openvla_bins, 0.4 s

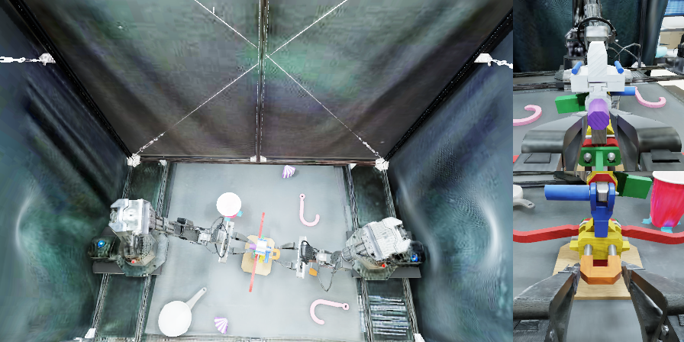R 81 327 1129, -96 -3 26, 15 -89 44, 39. L -18 283 1082, 98 18 -4, -18 89 -43, 19. Camera 1240, 1 -44 -90

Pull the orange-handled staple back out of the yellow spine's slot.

127 127 128 128 128 129 235 128 128 128 128 128 128 36
